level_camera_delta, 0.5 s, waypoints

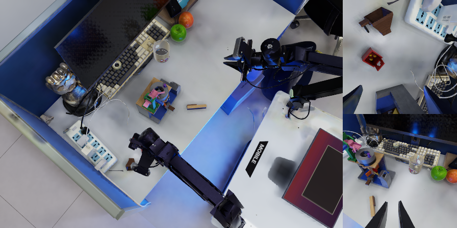R 211 1047 504, -86 47 20, 23 2 97, 14. L -115 1194 199, -45 87 21, -81 -50 33, 81. Camera 1332, 0 96 27, 100 0 0

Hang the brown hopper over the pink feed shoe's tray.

R500500500500500500499 L456563434486449445501
